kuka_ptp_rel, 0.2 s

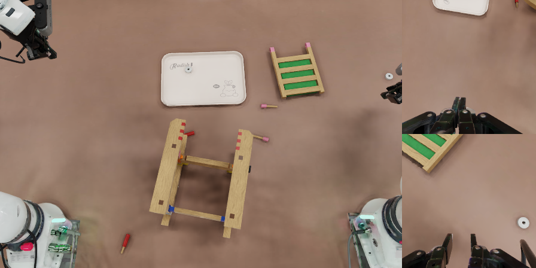R joints -36 -10 26 -162 55 156 -103, 395 -586 109, 25 21 -95, 70 -71 3, 26. L joints -8 -22 -1 -139 -9 122 76, 433 436 301, 3 -14 -99, -98 -18 0, 0. Camera -82 7 1034, 35 2 -94, -1 -100 -2

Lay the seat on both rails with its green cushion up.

R: PTP_REL {A1 -1.67, A2 0.47, A3 -1.30, A4 0.28, A5 -1.34, A6 -0.34, A7 -0.72}
R: GRIP(26.4)
L: PTP_REL {A1 0.08, A2 0.24, A3 0.05, A4 0.19, A5 0.02, A6 -0.09, A7 -0.09}
